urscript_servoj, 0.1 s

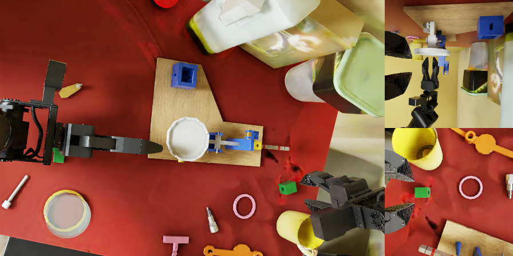R joints 52 -142 -23 -111 -31 12 40, 414 -258 87, 0 0 -100, 85 52 0, 38. L joints -57 57 -93 -74 125 41 -55, 405 118 119, 20 -98 0, 1 1 100, 23. Camera 366 336 868, 12 -35 -93, 28 -89 37
servoj([0.9053, -2.4821, -0.4081, -1.9365, -0.5370, 0.2068, 0.7035]) # right
rq_move(151) # right
servoj([-0.9862, 0.9911, -1.6226, -1.2892, 2.1830, 0.7232, -0.9587]) # left
rq_move(191) # left

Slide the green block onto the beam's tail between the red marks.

servoj([0.9237, -2.4854, -0.4133, -1.9241, -0.5348, 0.2052, 0.6976]) # right
rq_move(147) # right
rq_move(189) # left
